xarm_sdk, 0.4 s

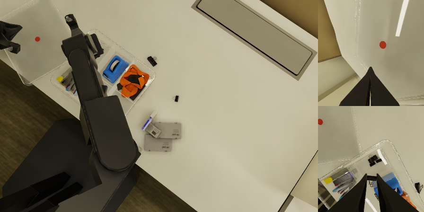R 512 128 86, 15 26 -95, 86 -50 0, 22. L 431 412 53, 70 1 -71, -71 0 -70, 0. Camera 432 -232 832, 10 7 -99, 60 -80 0
right.set_servo_cartesian([512.2, 128.0, 86.2, 179.9, -17.3, 59.7])
right.set_gripper_position(186)
left.set_servo_cartesian([430.9, 411.6, 52.8, -135.3, 0.4, -90.0])
left.set_gripper_position(0)

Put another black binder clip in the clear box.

right.set_servo_cartesian([522.4, 145.5, 63.5, 180.2, -18.1, 59.3])
right.set_gripper_position(99)
left.set_servo_cartesian([430.9, 411.4, 52.7, -135.4, 0.3, -89.9])
